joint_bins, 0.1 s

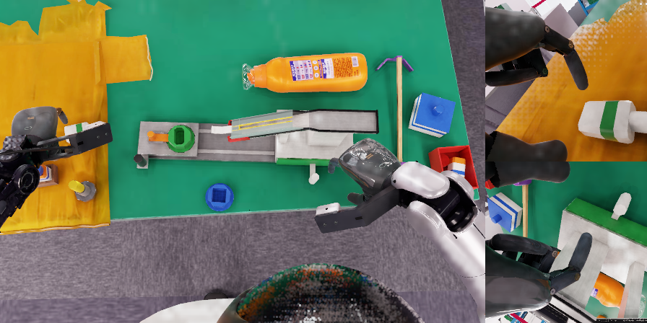R joints -14 -35 29 -116 43 50 4, 314 -193 133, -1 17 -99, 84 54 9, 53, tips 25 112 132, 35 138 156, 23 95 76, -2 102 77, -25 106 74. L joints -29 47 -47 -76 -22 -12 25, 448 407 58, 5 2 -100, -97 -25 -6, 55, tips 50 -113 128, 49 -142 150, 20 -97 66, 0 -104 68, -17 -108 66. Camera 145 9 985, 24 0 -97, -1 -100 0

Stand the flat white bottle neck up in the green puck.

128 128 128 128 128 128 128 130 128 128 128 128 128 128 128 128 128 128 128 128 128 128 128 125 121 126 143 123 131 120 154 128 128 128 128 128 128 128 128 128 128 128 128 128 128 128
